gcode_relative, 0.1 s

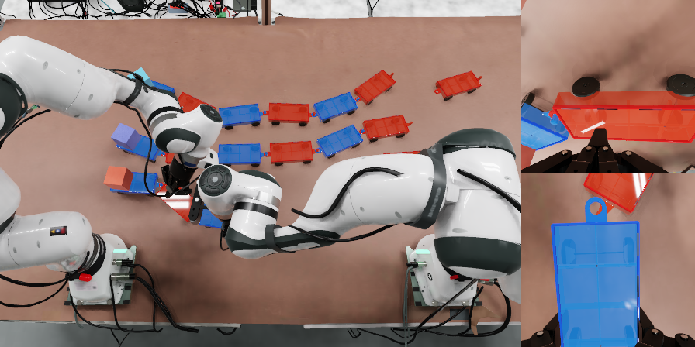R 104 113 96, 0 0 -100, 99 -16 0, 72. L 195 328 60, -40 49 -77, -71 -70 -7, 0. Camera -93 17 1041, 34 1 -94, 0 -100 -1

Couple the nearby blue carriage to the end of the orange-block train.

T1 G91 G1 X-0.5 Y0.6 Z-3.9 A0.2 B0.0 C0.0 S32.0
T2 G91 G1 X0.0 Y0.0 Z0.0 A0.0 B0.0 C0.0 S0.4
